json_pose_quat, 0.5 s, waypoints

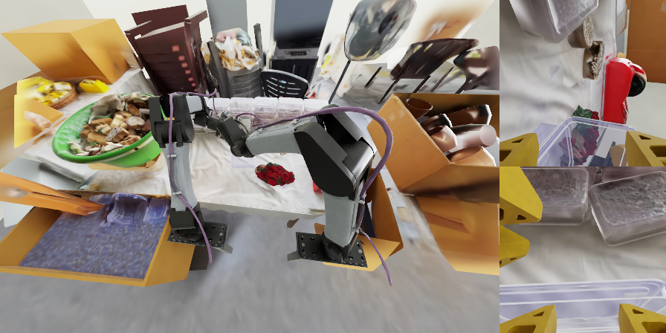R 387 104 120, 82 6 -57, 7 -100 0, 32. L 454 159 112, 9 -90 -43, 0 -43 90, 48. Camera -77 4 569, 57 11 -81, 12 -99 -5
{"right": {"position": [0.387, 0.104, 0.120], "rotation": [0.017, -0.885, -0.029, -0.465], "gripper": 0.032}, "left": {"position": [0.454, 0.159, 0.112], "rotation": [0.533, 0.845, 0.024, 0.040], "gripper": 0.048}}

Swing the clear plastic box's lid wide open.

{"right": {"position": [0.405, 0.110, 0.111], "rotation": [0.022, -0.903, -0.051, -0.426]}, "left": {"position": [0.448, 0.155, 0.108], "rotation": [0.535, 0.844, 0.026, 0.020]}}
